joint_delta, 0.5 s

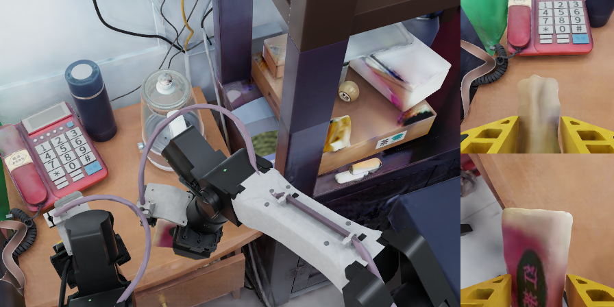R joints 22 81 60 -50 -10 -38, 272 -6 129, 23 28 -93, 87 -48 7, 37. L joints -6 63 28 -1 -14 -11, 326 158 125, 79 17 -59, 21 -98 0, 28. Camera -98 55 916, 52 -19 -83, -34 -94 0

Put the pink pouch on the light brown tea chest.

R478331457422547579499 L468553585464578554497
